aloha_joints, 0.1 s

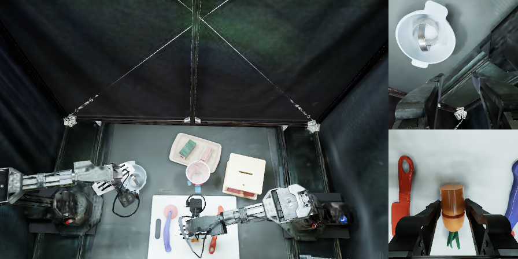R joints 10 26 1 -1 62 101, -85 -20 30, 1 0 -100, -1 100 0, 36. L joints 13 -25 37 11 83 61, 94 291 163, 16 14 -98, -63 77 1, 35. Camera -209 7 1225, 44 -1 -90, 2 -100 2
[0.225, -0.445, 0.642, 0.184, 1.447, 1.073, 0.56, 0.169, 0.460, 0.010, -0.009, 1.082, 1.754, 0.57]

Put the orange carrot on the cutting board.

[0.225, -0.445, 0.642, 0.184, 1.447, 1.073, 0.58, 0.171, 0.448, 0.018, -0.009, 1.075, 1.751, 0.47]
